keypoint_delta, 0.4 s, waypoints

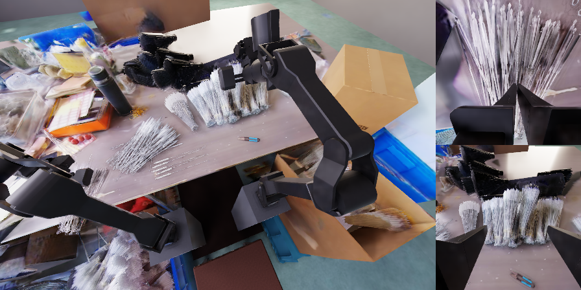R 77 326 473, -23 61 75, 95 -2 30, 86. L -533 583 169, 3 100 -2, 99 -3 15, 0. Camera 621, 0 85 52, 100 1 0

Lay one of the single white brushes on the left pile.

R500500500 L510486502509499503489500500
